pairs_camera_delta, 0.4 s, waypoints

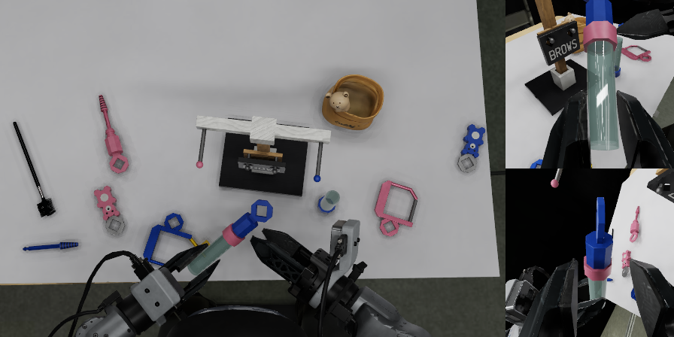R 15 91 853, -79 -58 20, 34 -14 93, 37. L -60 118 883, 75 -57 34, 63 77 -10, 21. Camera 1028, 0 -18 -98

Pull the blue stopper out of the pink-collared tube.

R: position x=-13 y=-10 z=+2 rotation rx=-1.0 ry=+0.5 rz=-0.1 grip=+1 | L: position x=+0 y=+0 z=+0 rotation rx=-0.1 ry=+0.1 rz=+0.0 grip=-21
